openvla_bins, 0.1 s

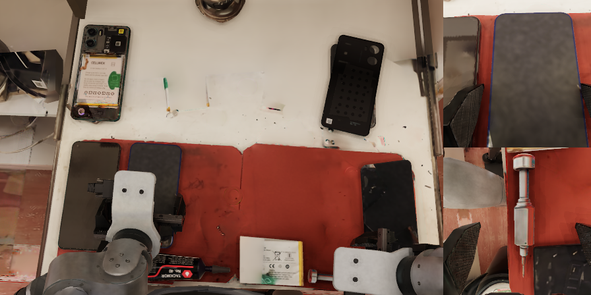R 179 175 626, -35 24 90, 11 -95 30, 81. L -103 66 667, 4 -45 89, 100 7 0, 81. Camera 676, 0 -30 -95

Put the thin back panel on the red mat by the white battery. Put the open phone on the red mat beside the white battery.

129 120 127 131 130 138 255 128 127 126 128 128 128 255
